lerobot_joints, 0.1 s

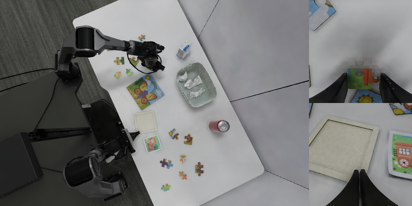R joints 88 114 -17 83 -55 -1, 181 -126 16, 81 7 -58, 9 -100 1, 0. L joints -17 123 -86 0 56 -60, 390 163 33, 2 -1 -100, 65 -76 2, 39. Camera 275 -124 1032, 5 10 -99, 91 -40 1
{"right_j1.pos": 87.8, "right_j2.pos": 113.9, "right_j3.pos": -17.4, "right_j4.pos": 83.0, "right_j5.pos": -54.7, "right_j6.pos": -1.3, "right_grip.pos": 0, "left_j1.pos": -16.7, "left_j2.pos": 123.1, "left_j3.pos": -85.8, "left_j4.pos": 0.3, "left_j5.pos": 55.8, "left_j6.pos": -60.1, "left_grip.pos": 39}

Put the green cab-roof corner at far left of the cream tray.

{"right_j1.pos": 87.7, "right_j2.pos": 113.8, "right_j3.pos": -17.4, "right_j4.pos": 83.2, "right_j5.pos": -53.4, "right_j6.pos": -1.9, "right_grip.pos": 0, "left_j1.pos": -22.5, "left_j2.pos": 121.4, "left_j3.pos": -85.2, "left_j4.pos": -0.2, "left_j5.pos": 56.6, "left_j6.pos": -38.8, "left_grip.pos": 36}
